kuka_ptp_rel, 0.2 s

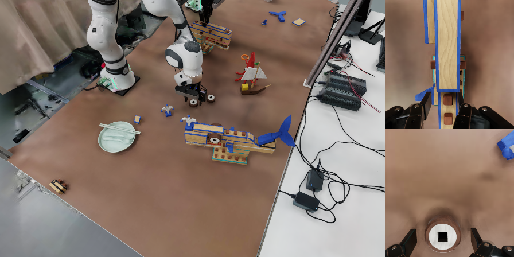R joints 30 18 -20 -145 18 161 78, 452 -468 17, 0 0 -100, -99 -10 0, 80. L joints -28 13 -36 -119 9 130 -65, 275 20 187, -1 -1 -100, -5 -100 1, 41. Camera 838 -1160 901, -28 50 -82, 88 48 -1

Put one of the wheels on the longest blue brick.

R: PTP_REL {A1 -0.04, A2 -0.16, A3 0.05, A4 -0.14, A5 0.10, A6 0.05, A7 -0.04}
R: GRIP(75.9)
L: GRIP(41.5)
